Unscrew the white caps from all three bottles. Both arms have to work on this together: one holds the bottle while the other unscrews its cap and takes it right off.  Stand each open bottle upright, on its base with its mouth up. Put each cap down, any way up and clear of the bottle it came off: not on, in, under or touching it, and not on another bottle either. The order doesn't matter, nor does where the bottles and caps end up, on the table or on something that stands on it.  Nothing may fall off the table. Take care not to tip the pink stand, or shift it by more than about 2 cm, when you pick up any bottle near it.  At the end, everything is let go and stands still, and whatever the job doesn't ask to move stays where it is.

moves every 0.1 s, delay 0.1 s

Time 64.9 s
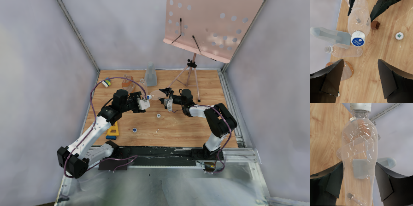C561 R499697377404505526511417555058 L476682358570547554521559422067

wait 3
L501499501
L504499503500498501500
L510502508
L515505513500496501500
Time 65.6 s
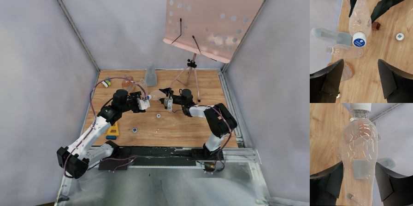C561 R499697377404505526511417555058 L477680358571546554520560422067

L516511519499496502500
L515515522499495501500
L513512521499494500500
L512509519500495499500
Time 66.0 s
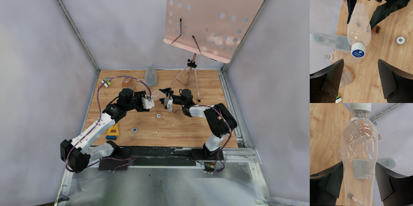C561 R499698376404505526511417555058 L482684362570548553518560422067

L509506515500495499500
R500498500 L506504513500495499500
R500498500 L502503510499495499500
R500498500 L501502507499496499500
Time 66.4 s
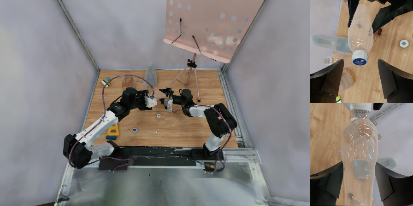C561 R499698376404505526511418556058 L485686364570547554519560423067

R500498500 L500502506499496499500
R500498500 L499503505498496500500
R500498500 L499503505498496500500
R500498500 L499504505498496500500
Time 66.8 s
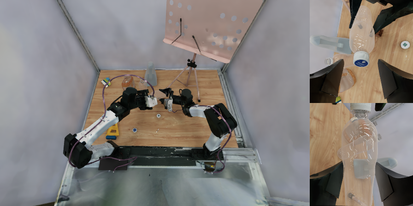C561 R499698376404505526511418556058 L485685364570547554520561423067

R500498500 L499504504498496500500
R500498500 L499504502498497500500
L499502501
hold
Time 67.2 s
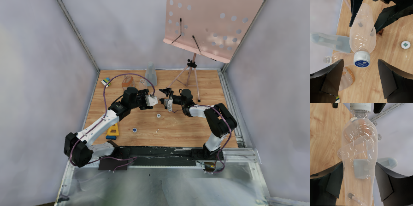C561 R499698376404505526511418556058 L485686365568548556522559422067

hold
hold
hold
hold
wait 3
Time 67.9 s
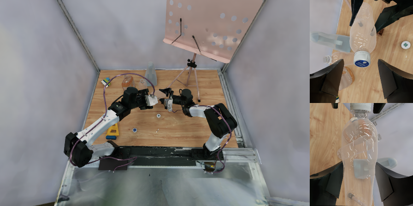C561 R499697376404505526511417555058 L485686365568548556523559422067

hold
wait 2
L501500500501501500460
L501500500501501500460
L500500500500501500460
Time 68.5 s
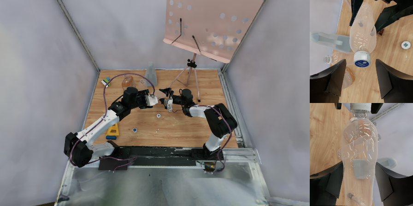C561 R500697377404505527511417555058 L485686365568548556522559422030

L500500500500500500470
L500500499500501500471
L501500499500501501471
L500500500500501500471
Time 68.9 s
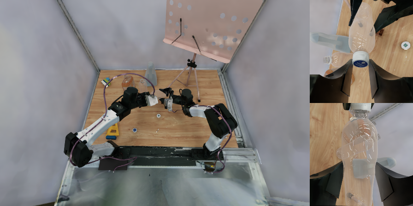C561 R500697377404505527511417555058 L485686365568548556522559422029

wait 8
R500501500500500500521
R500501500500500500521
R500501500500500500520
hold
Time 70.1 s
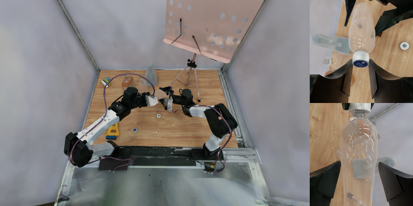C561 R500697377404505527511417555078 L486686365570547554521559422029

L497501502
L497500502
L497500502
R498502502499509494500 L497500502
R496503504497517488500 L497501502
R495503505496524484500 L497500502
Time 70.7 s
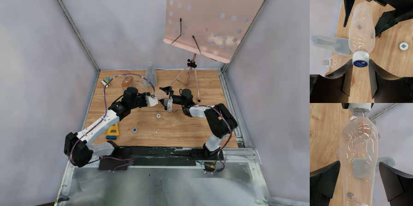C561 R500698378406509532511418556078 L486686365570547554521559422029

R495499504497526483500 L498500501
R498501509498522486500 L498500501
R501507513498517489500
R503508511498511493500
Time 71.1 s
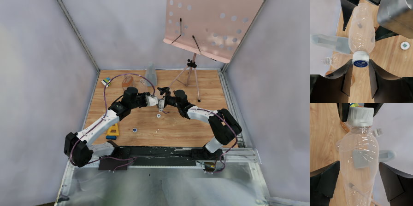C561 R496697377414521547510417555078 L485686365569547555521559422029

R502505508499507496500
R501503505500504498500
R498501502
R497500502
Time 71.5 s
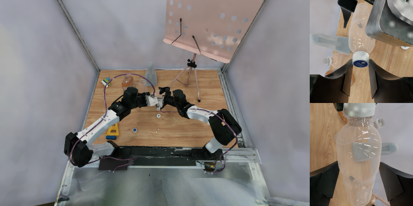C561 R498698379418524552511418556078 L485686365569547555521559422029

R496500501
R496500500
R496500500
R498500500
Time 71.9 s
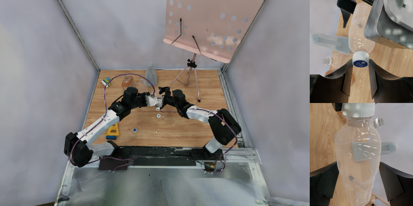C561 R497698379418524553511417555078 L485686365569548555521559422029

hold
hold
R500499500500500500460
R500499500500500500460
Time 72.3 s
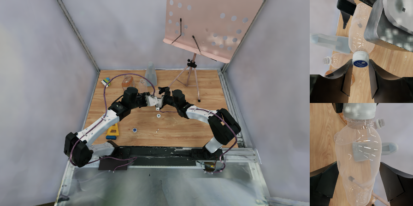C561 R497698379418524553511417555069 L485686365569548555521559422029

R500499500500500500460
R500499500500500500460
R500499500500500500460
R500499500500500500460
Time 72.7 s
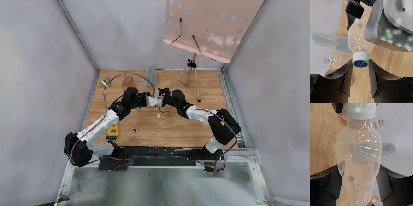C561 R497698379418524553511417555058 L485686365568548555521559422029

L500500500493494494490
L500500500485489487490
L500499499473481478490
L500499500464476470490
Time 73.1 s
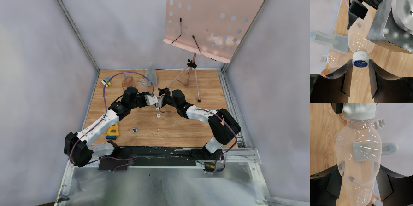C561 R497698379418524552511417555058 L485686365568547556532550419029

L501500500457472465490
L501501499454470462490
R501502500 L501501499452468461490
R501502500 L501500499452468461490
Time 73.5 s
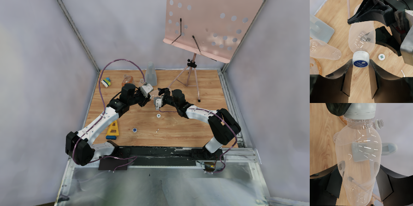C561 R497698379418524553511417555058 L485686365569547555562500422029

R501502499 L500500500452468461490
R501502499 L500500500452468461490
R501502499 L500500500452467461490
R500502498 L501501501452467461490
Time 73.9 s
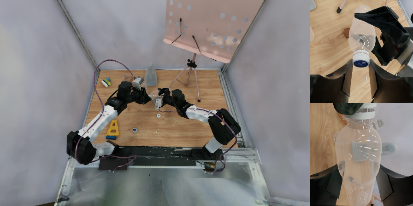C561 R497698380419524554512417554058 L484685364569547555572446456029

R499502497 L502503501452468461490
R499503497 L502503501452468460490
R500503498 L501504501460473466490
R500503498 L501504501468478473490
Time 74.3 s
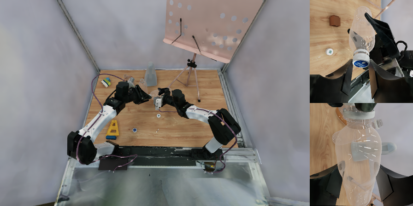C561 R497698380419524554511417555058 L485685364568548555553415509029

L497500499480486483490
R499499499 L494496497490491490490
R498498499 L488492493496495495490
L483491489499497497490
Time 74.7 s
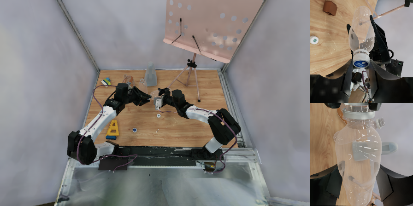C561 R497698379419524553511417555058 L485685363569549554539413530029

L483492489
L488496488
L496505488498503501490
L499511490497503501490
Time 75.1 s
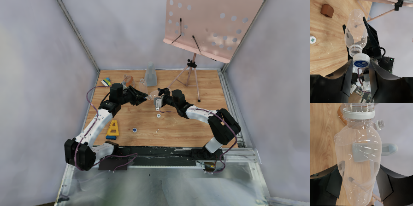C561 R497698379418524552511417555058 L480679362568545558536411528029

L499511492497503501490
L499510493498502501490
L499510493498502501490
L500510493498502502490
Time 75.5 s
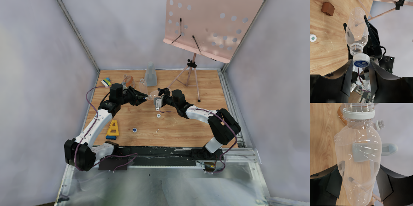C561 R497698379418524552511417555058 L480680362568546557536411529029

L500509494498502501490
L500505496
L500502497
hold
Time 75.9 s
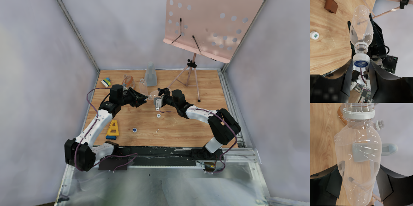C561 R497698379418524552511417555058 L480682360568548555536412531029

hold
hold
hold
hold
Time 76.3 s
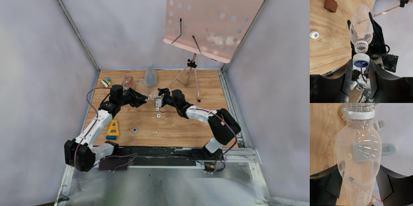C561 R497698379418524552511417555058 L480682360569548555537412530029

R503503507497503502490 L486500505500497504490
R504506513494505504490 L472500509499495507490
R508509516489508507490 L450500506495492512490
R512509519486510510490 L437496500494492515490
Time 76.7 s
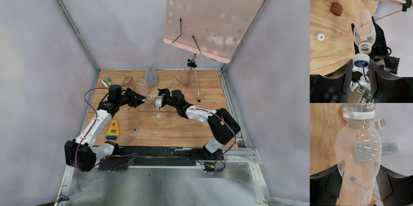C561 R497702380419527552513421560058 L472684362563553557540415535029

R489493510485508515490 L438512503488495518490
R464480499485504520490 L445533507481498521490
R437472488485499524490 L454554513474502522490
R421469480485497527490 L456567519470504523490
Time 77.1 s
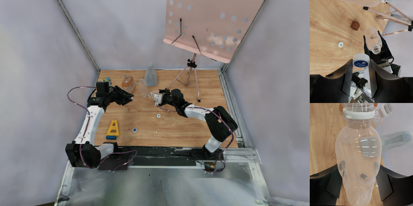C561 R492703380420526554526434571058 L454688367548569554550427547029

R420478483483499528490 L450566520472504523490
R424486490481502529490 L444559521475504524490
R429496504480506530490 L438551521477504524490
R432501513480509532490 L433547520478504525490
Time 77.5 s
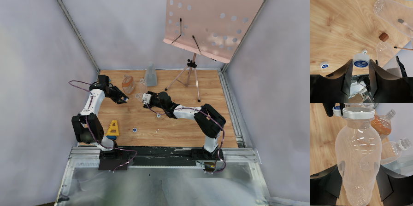C561 R468704374413518547535456583058 L439708375534588532563453562029

R433497521484510535490 L430546517478504525490
R433490525487510538490 L427546513477504525490
R435481523492508541490 L428550508477504524490
R438474521495507543490 L430554504477504523490
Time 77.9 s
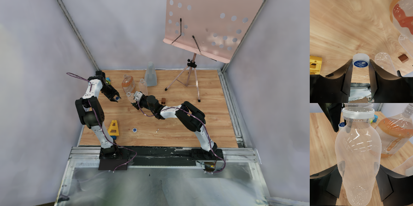C561 R448714380415506552551482584058 L419722384516598514572479566029

R458480513499505535490 L450550497482504518490
R476488507501503525490 L469544493486503513490
R493493503502502517490 L485532491492503508490
R498497503502502511490 L492526494495502506490
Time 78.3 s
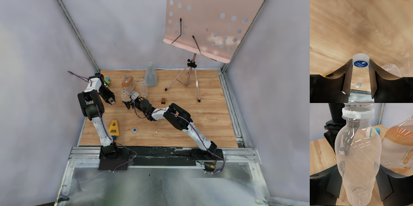C561 R438716383418487556556497582058 L408735385505600502575495566029

R497500502502501508490 L495525494496501505490
R497503502502501505490 L496523495496500504490
R497503501501500503490 L496519496496500503490
R497503501 L497514496495500503490
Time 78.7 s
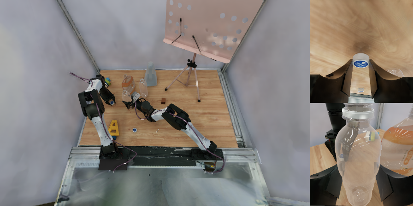C561 R438716383419481556557499582058 L407739384503600502576496565029

R498503500 L497512495495500503490
R498503501 L497510494495500503490
R498503501 L497509494495500503490
R498503501 L497508494495499503490
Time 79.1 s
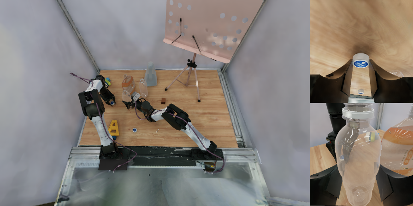C561 R438716383419481556557499582058 L407740385503600502576496565029

R498503500 L498508494496499503490
R498503500 L499505496497499502490
R499503500 L500501498
R499504500 L501500498
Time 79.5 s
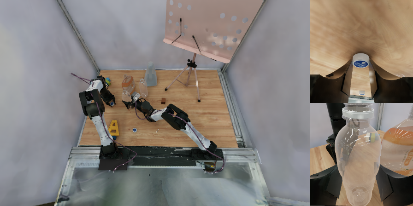C561 R437716383420480556557500582058 L406742384502600500576499565029

R500504499
R500503499
R500503499
R500503499
R500503500
R500503499
R500503499
R500503500
R500503500
R500503500
R500503500
R500503500
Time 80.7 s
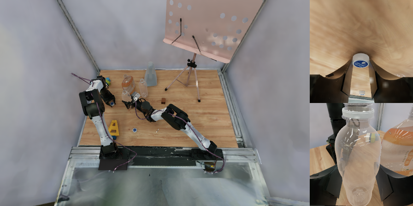C561 R437715383420480556557500582058 L406742384501600500576499565029

R500503500
R500503500
R500503500
R500503500500501499534 L500500499499499500524
R500503500500501499534 L500500499499499500524
R500503500500500499532 L500500499499499501523
R500494500
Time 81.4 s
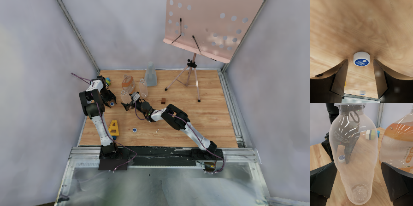C561 R437721383419485557557500582090 L406742383500600499576501565051

R501483500503500504500 L502501501
R501480500504500505500
R501480500504500505500
R507479496504500505500 L501495501
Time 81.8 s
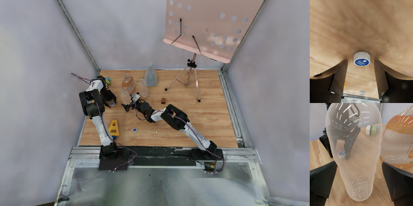C561 R437721383419485557557500582090 L406742383500600499576501565051

R514480491503500504500 L500489501
R523477484502500503500 L500480501
R528464481503500504500 L501471501
R532447479505500507500 L501463502
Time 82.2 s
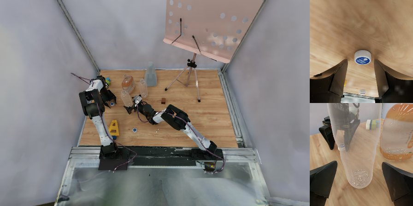C561 R443726378419490557557500582090 L406740383500600498576502565051

R533438478506500508500 L502458501
R528434482506500508500 L502448499
R522435487505500506500 L503440498
R510442494504500506500 L503440498
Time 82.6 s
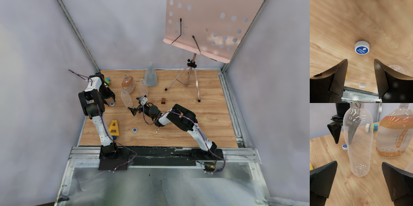C561 R453712372419485557557500582090 L406731384500600496576502565051

R502452499503500504500 L503443498
R499473501 L503456496
R498490502 L503468495
R498494502 L503477494
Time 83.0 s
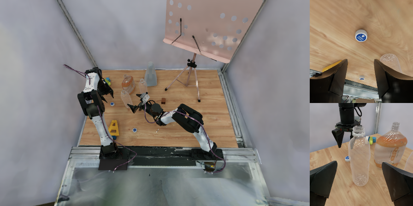C561 R454702371420480556557500582090 L406722385500600496576503565051

R498492502 L503480497
R498490502 L502480499504500500500
R498489502 L502480501505500500500
R498488502 L502481502505500500500
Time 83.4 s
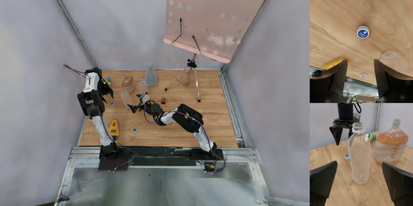C561 R454703371419482557557500582090 L406721383500600495576503565051

R498487501 L502484502505500500500
R499488501 L502491502
R500493500
L501505501
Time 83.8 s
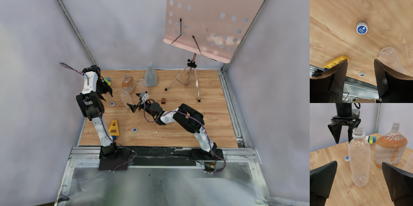C561 R453699372420480556557500582090 L406716384499600500576501565051

R500503500 L501506500
R500503500 L501506500
R500503500 L501506500
R500503500 L501506500
R500503500 L500506500
R500503500 L501506500
R500503500 L501505500
R500503500 L501505499
R500503500 L500505499
R500503500 L500505499
R500503500 L500504499
R500503500 L500503499
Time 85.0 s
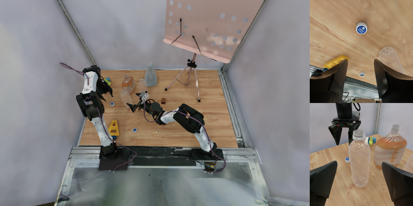C561 R453699372420480556557500582090 L406717384500600499576501565051

R500503500
R500503500
R500503500
R500502500
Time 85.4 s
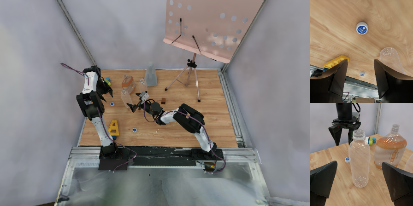C561 R453699372420480556557500582090 L406717383500600498576501565051

R500503500
R500502500
R500502500
R500502500
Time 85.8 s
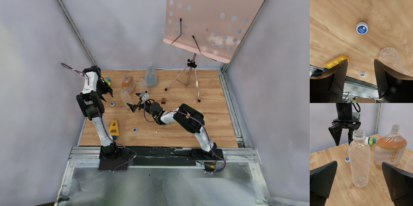C561 R453699372420480556557500582090 L406717383500600498576501565051

R500502500
R500502500
R500502500
R500502500
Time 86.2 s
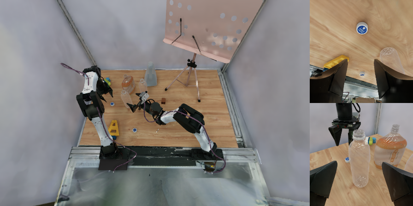C561 R453699372420480556557500582090 L406717383500600498576501565051

R500502500
R500502500
hold
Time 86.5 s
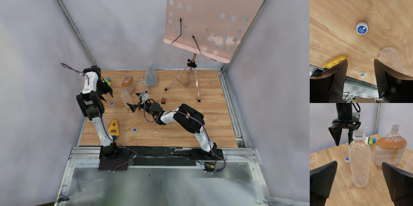C561 R453699372420480556557500582090 L406717383500600498576501565051

done
